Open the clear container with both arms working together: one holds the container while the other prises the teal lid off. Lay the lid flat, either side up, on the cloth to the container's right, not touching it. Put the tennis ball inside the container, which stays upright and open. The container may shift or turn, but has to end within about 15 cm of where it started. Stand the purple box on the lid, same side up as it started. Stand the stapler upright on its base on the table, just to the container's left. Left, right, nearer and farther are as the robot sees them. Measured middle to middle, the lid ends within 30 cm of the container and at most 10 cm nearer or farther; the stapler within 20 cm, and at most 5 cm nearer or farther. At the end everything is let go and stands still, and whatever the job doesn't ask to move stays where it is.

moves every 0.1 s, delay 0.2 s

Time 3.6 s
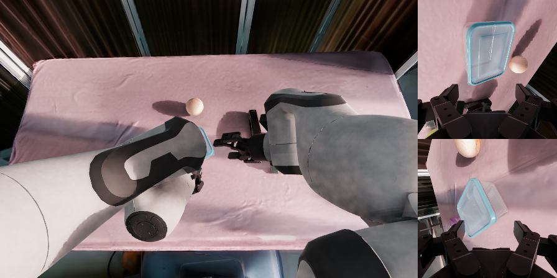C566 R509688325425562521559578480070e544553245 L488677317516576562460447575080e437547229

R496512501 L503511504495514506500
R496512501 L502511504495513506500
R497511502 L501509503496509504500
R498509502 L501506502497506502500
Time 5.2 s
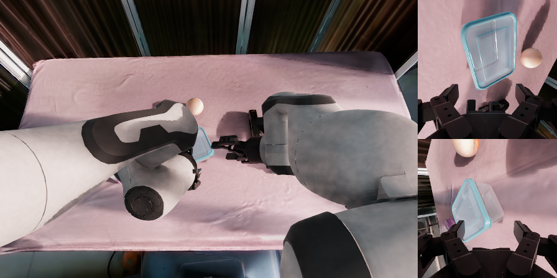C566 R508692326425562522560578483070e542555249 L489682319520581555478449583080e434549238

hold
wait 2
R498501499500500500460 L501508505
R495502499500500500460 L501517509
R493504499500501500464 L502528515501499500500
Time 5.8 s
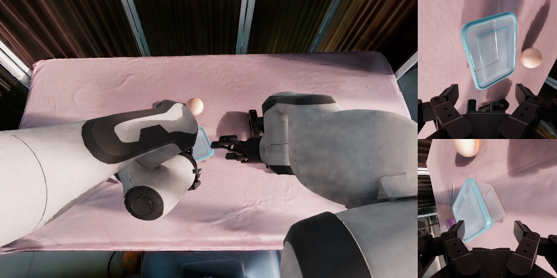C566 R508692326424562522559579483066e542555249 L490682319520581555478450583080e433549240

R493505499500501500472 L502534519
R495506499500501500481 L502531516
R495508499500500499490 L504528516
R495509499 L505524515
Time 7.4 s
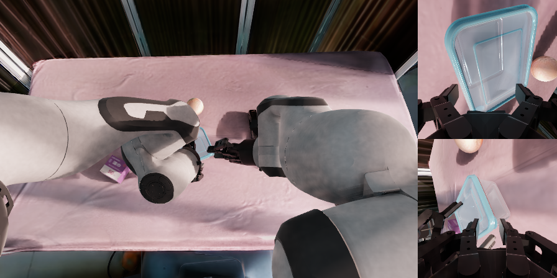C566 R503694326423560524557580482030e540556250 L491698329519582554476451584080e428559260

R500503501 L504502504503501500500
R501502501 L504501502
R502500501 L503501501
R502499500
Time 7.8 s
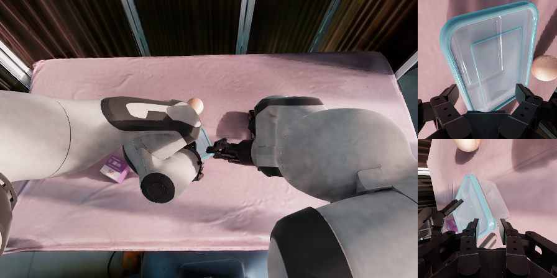C566 R502695326424561523558580483030e540557251 L491699329520581555478450583080e428560261

R502499500
R502499500
hold
hold
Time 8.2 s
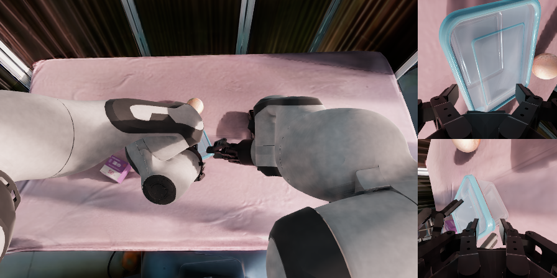C566 R503695326424561523559579483030e539557251 L492699330520581555477449583080e429560261

hold
hold
hold
R499499499499500500470 L499500501500500500494
R500499499500500500470 L498500503500500500494
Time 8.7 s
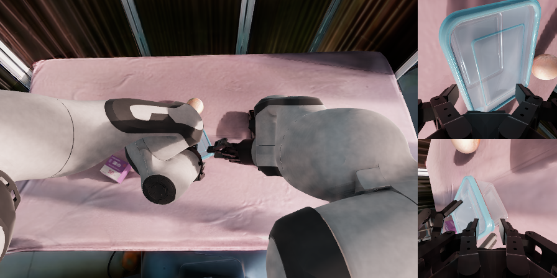C566 R503695326425561524559579482030e539557251 L492699330520581555476449583080e429560261

R500499499499500500473 L498500504500500500491
R500499499499500500481 L497500505500500500495
R501500498499500500482 L498500504499500500495
R500500498499500500482 L498500504
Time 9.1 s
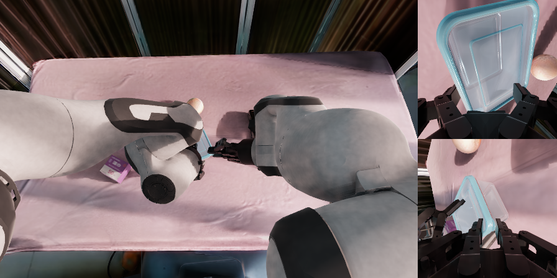C566 R503695326425561524559579483018e539557251 L491699331520581556476449583070e429560261

R500500497 L498500503501500501500
R500499497 L498500503503500502500
R500497497498500500490 L498499503506500503500
R500496496497500501490 L498499503508500503500
R500495496497499501490 L498498502509500504500
R499493495497499501490 L497497501509499504500
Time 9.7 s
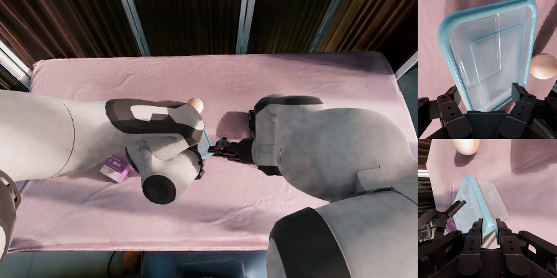C566 R503695327425561524558579481018e540557251 L492699331519579558478446581069e429560261

R499492495497498501490 L496496501509499504500
R499491495497498501490 L495495501509499504500
R498490495497498501490 L494495501509499504500
R498490494498498501490 L494494502509499504500
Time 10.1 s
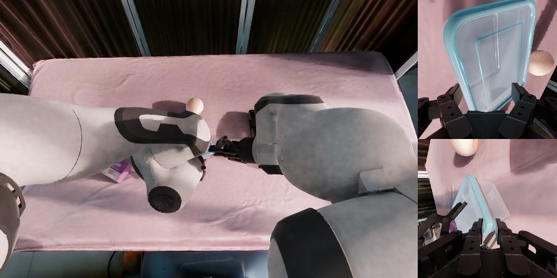C566 R503694327425562523558579479017e540556250 L492699331517575563480440577069e431560260

R498489494498499502490 L494493503510499504504
R498489494497499502490 L494493503509499504500
R498489494497498502490 L493493502509499504507
R498489494497498502490 L494493501509500504500
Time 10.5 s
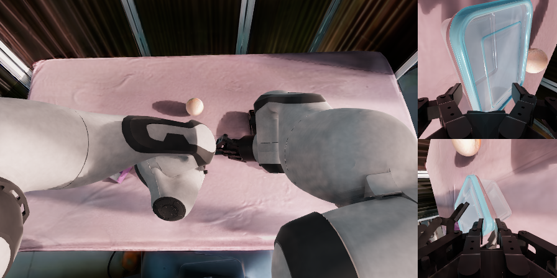C566 R503692327424562521558578477017e540555249 L493699332515571569481434572073e432560260

R498489494 L493493502507500503506
R499490495 L493493502505499502500
R499490495500499503490 L494493501504499502505
R499490495501499505490 L495493499503499502500
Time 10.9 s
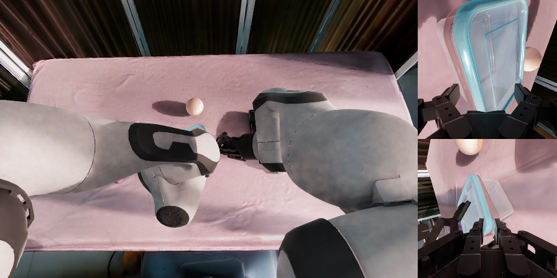C566 R503690327424562520558578476016e541555248 L493698332514567573483430569078e433560260

R499490495501500507490 L495492495502500502505
R500489495502500508490 L496491492
R501490496502500508490 L495489490
R501490497503500508490 L495487489
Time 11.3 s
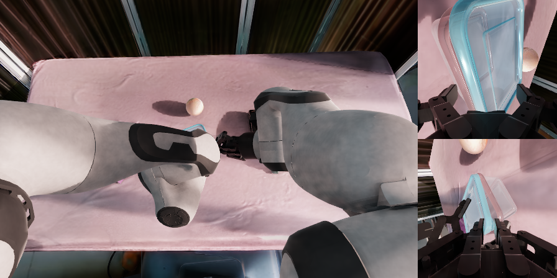C566 R502688327422559519555580476015e542554248 L492698333513566574483428568085e433559259

R501491498504500507490 L495486488
R502492498504501508490 L494485487
R502492499505501508490 L493485487
R502493499504501507490 L492487487
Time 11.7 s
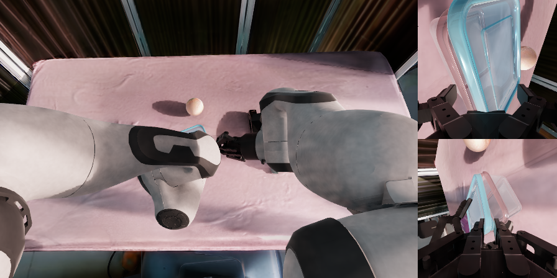C566 R502687326419556520551583476014e542554248 L492696332513566574484428567085e434558258

R502495500504500505490 L493490488
R502496501504500504490 L493492490
R502496501504500503490 L494493491
R502497501503500503490 L494494491
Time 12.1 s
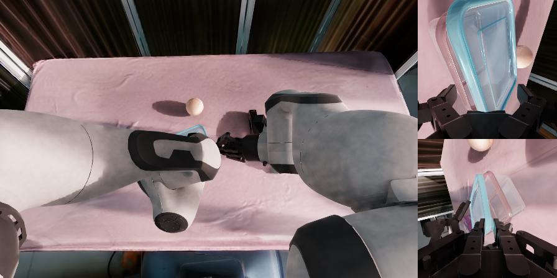C566 R502686326417553520548584477013e543554248 L492694331514565575484427566085e434557255

R502498501502501503490 L494495491
L495495493
L495496495
L496497498
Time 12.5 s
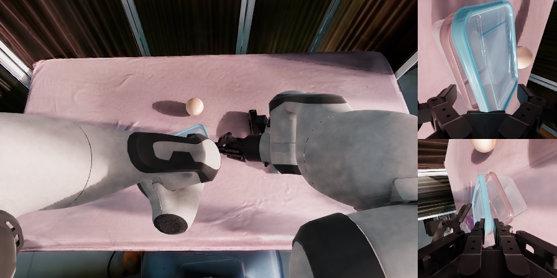C566 R503685326416550522546586479013e544554248 L492694329513565574484427567085e434556253

R497501500 L497499500
R497501500
L501502501
L502502501
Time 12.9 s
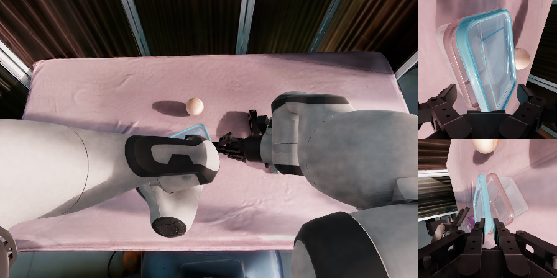C566 R503685326416549523545587479012e544554248 L490692329512565575483427567085e435555251

L502502501
L502503501
L501503501
L501503501
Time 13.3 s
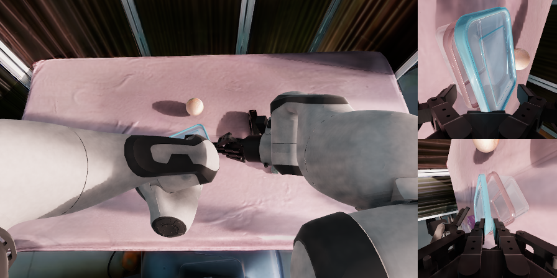C566 R502685326416549522545587479012e544554248 L490692329512565575484427567085e434555251

L501503501
L501502501
L501502501
L501501502
L501501502
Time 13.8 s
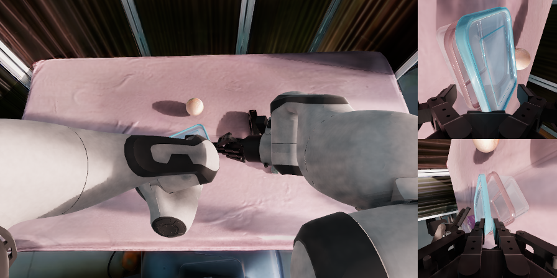C566 R502685326416549522545587479012e544554248 L490693328512566574484427567085e434555252

L501500502
L501500502
hold
hold
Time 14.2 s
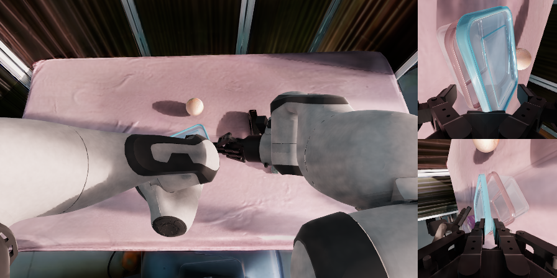C566 R502685326416549522545587479012e544554248 L491693329512566574484428567085e434555252

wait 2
L499495495
L498491491
R499495501 L495483483
R498489501 L493474476
R496484501501500499490 L484465470
R495480500502500499490 L477460468
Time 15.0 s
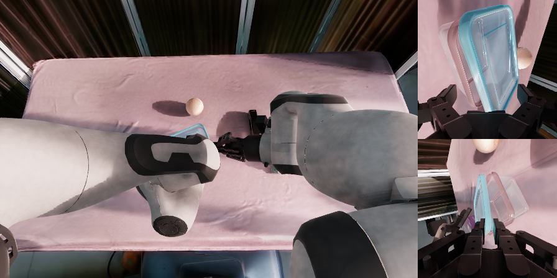C566 R502685327416549523545587479012e544554248 L491692327513567573484429568085e435554249

R494478499 L474462471503498500500
R493473498503499500490 L470466478503498500500
R492471496503499500490 L469472484503498500500
R492472495 L473479488502498500500
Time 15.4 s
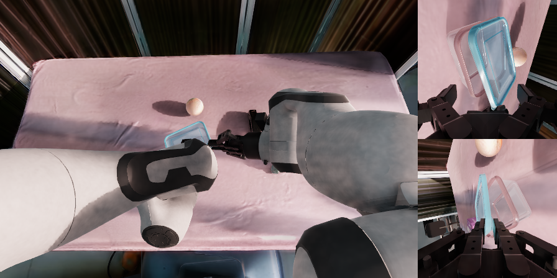C566 R502683328417551524547586481012e544553246 L487684320513567573485429569085e437549236

R492472493503499500490 L475484491
R492473492 L478487492
R492474490502499501490 L480488493
R492476489 L482489494
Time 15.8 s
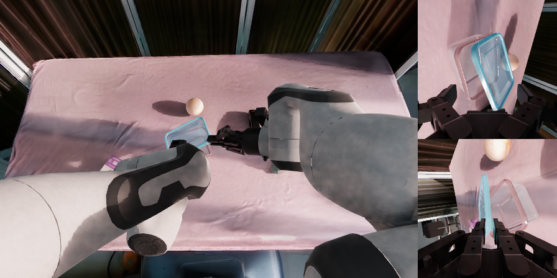C566 R502678330418551525548586484012e545552243 L482680319512567573484428568085e438547227

R492477488 L486491494
R492478488 L489493495
R492478488 L492494494
R493478488 L493495495
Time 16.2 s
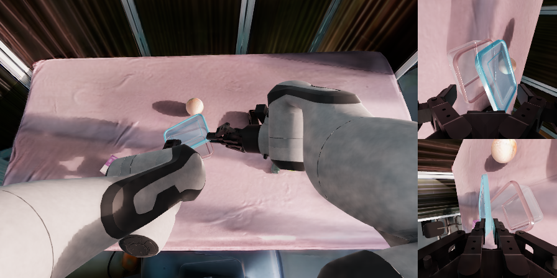C566 R501675330418551526548586485012e546551241 L479678318512567574484428568085e438546224

R493481488 L493495495
R493484488 L493495495
R493486488 L494495495
R493488488 L496495496
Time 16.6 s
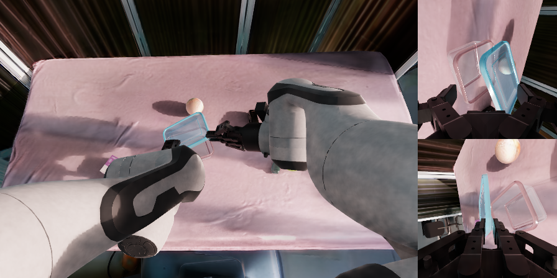C566 R501673330418551526548586485012e547550239 L479678318512567574484428568085e438546223

R493488488 L498496498
R495488490 L500498499
R497491493 L502500500
R500494496 L503502500
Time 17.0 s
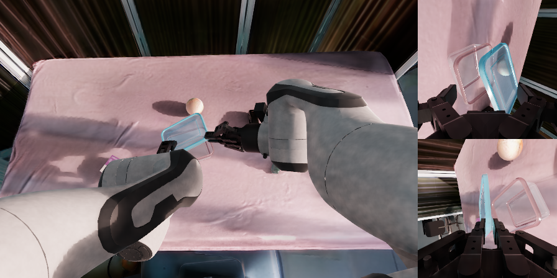C566 R499671328417550525548586485011e547549237 L477677317511566574483427567085e439546220

R502498499 L503502500
R502501501 L502502500
R502503502 L501502501
R501503502 L501502501
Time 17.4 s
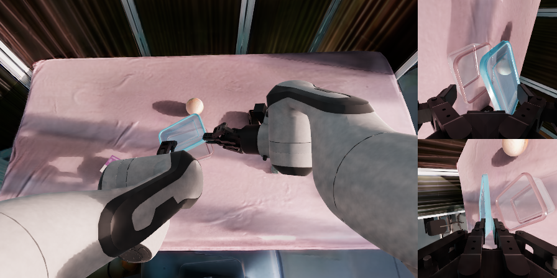C566 R499669327417550525547587485011e548548234 L477676317512566574484427567085e439546220

R500502502 L501502501
R499502502 L501502501
R499502502 L501502501
R499502502 L501502501
R500502502 L501501501
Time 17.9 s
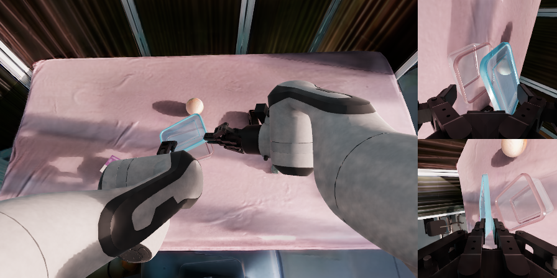C566 R499669327417550525547587485011e549548234 L477677317512566574484428567085e439546220

R500502502 L501500502
R500502502 L501499502
R500501503 L501499502
R499500503 L501499502
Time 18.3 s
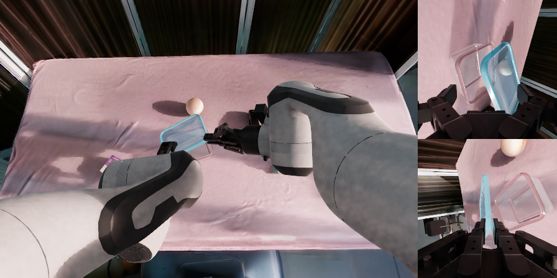C566 R499670326417550525547587485011e548548234 L477677316512566574483428567085e439546220

R499499503
R499499502
hold
hold
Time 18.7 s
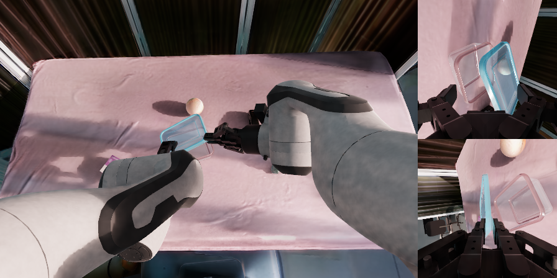C566 R499670327417550525548587485011e548549235 L477677317512566574483428567085e439546220

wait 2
R511500497501504500490
R523500495501507500490
R537500492501511500490
R547500488501514500490
R548497486502514500490
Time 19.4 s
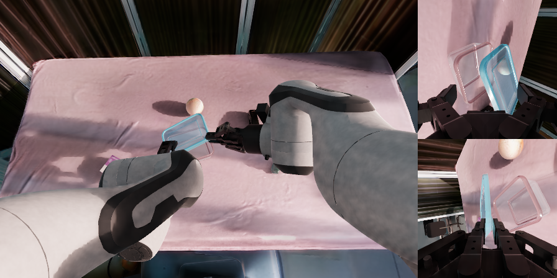C566 R503671328418550528547586482011e549548234 L477677317512566574483428567085e439546220

R548495480502515500490
R546494476503516500490
R542494473503515500490
R540495467503515500490
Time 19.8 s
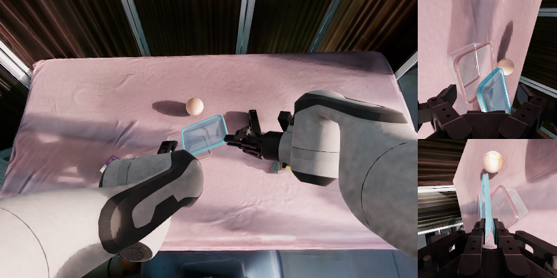C566 R517672326422551538544586476011e553547231 L477677317512566574483428567085e439546220

R539495463502515499490
R536495463502515499490
R534498461503516500490
R534500460503516500490
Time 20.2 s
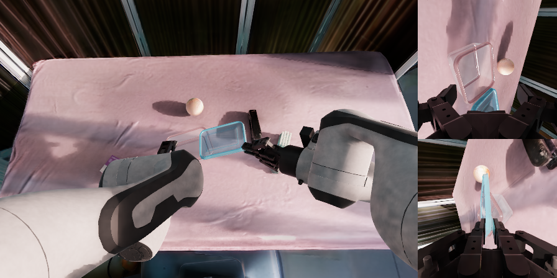C566 R529673319429551548541586470011e557546222 L477677317512566574484428567085e439546220

R530502462503515500490
R524514467502511499490
R518525473502508499490
R512537481502505499490
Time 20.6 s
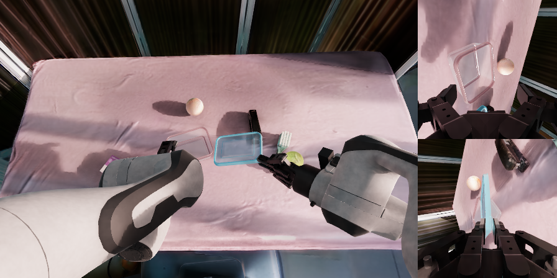C566 R538675310435550557536587465011e560545216 L477677317512566574484428567085e439546220

R506543488501503499490
R504538493
R504538496
R505533500
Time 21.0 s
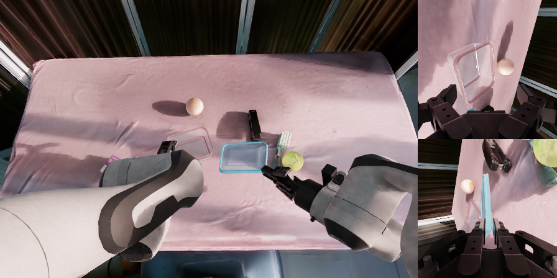C566 R540684305437549560535587465011e560546222 L477677317512566574484428567085e439546220

R505530502
R505523501
R504520501
R503517500
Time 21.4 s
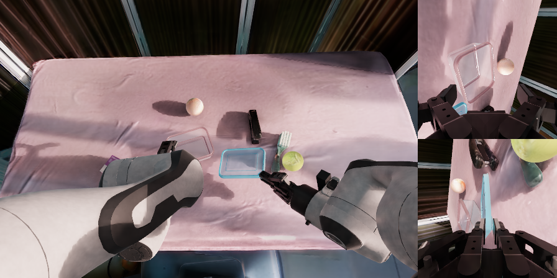C566 R540692305437550560535587465011e557548234 L477677317512566574484428567085e439546220

R504518499
R504517497
R504518496
R504519496
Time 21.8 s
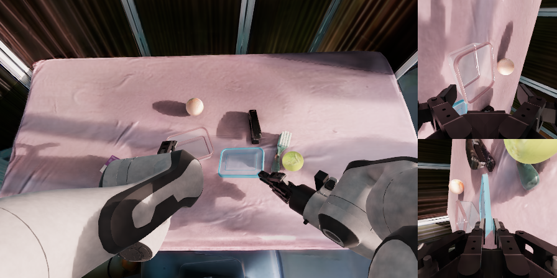C566 R540693306437548561534588466011e556550240 L477677317512566574484428567085e439546220

R504520495
R504521495
R504519495
R504517495499500497490
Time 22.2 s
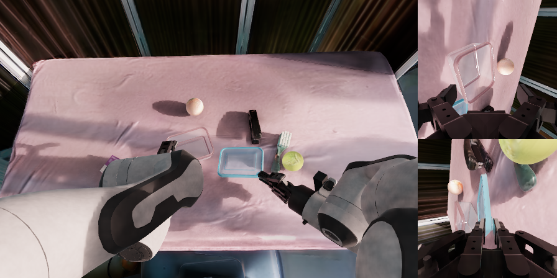C566 R540695307437548561534588467012e555552243 L477677317512566574484428567085e439546220

R504515495499500497490
R503513494498501497490
R503512494498501498490
R503512494498501498490
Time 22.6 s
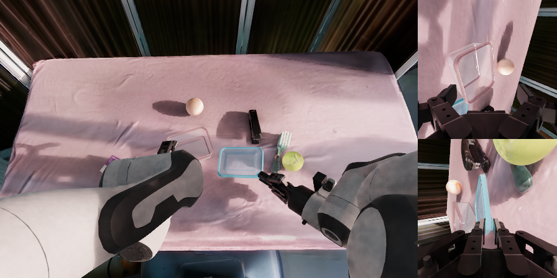C566 R540697307437547561534588467012e555553246 L477677317512566574484428567085e439546220

R503511494
R502508495
R502505497
R501502498
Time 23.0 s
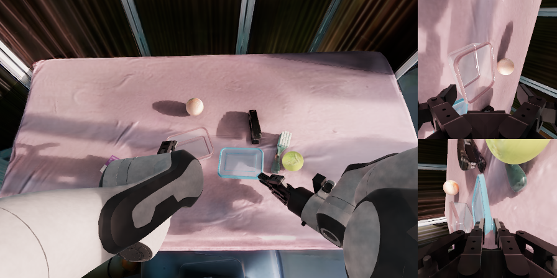C566 R541699306438549561535587466012e555554248 L477677317512566574484428567085e439546220

hold
hold
hold
R500499500500500499514 L496501500499493496500
R500499500500500499514 L492501500498485493500
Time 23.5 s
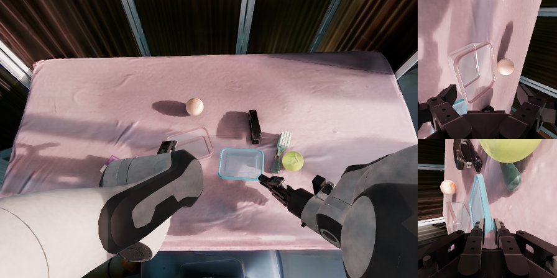C566 R541700305438549561535587465013e555554249 L477677317512566574484428567085e439546220

R502498498500500499514 L488502500496479491500
R501494499501500501507 L484502500495476490500
R504491496 L482502500495475490500
R508489492502500502500 L481502499496475490500
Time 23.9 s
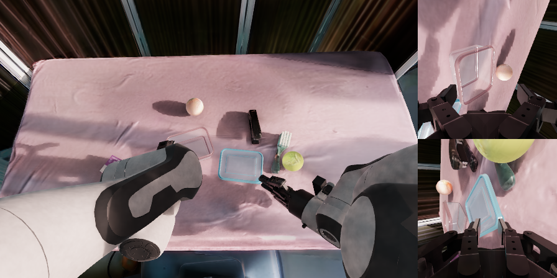C566 R542702304439552560537585464027e555554249 L476677317505568573466432565085e439546221

R510484489502500502500 L478502498496475491500
R511479487503500503500 L476502498496475491500
R507474491504493499500 L473501498496475491500
R502471494505487494500 L472500498497476490500
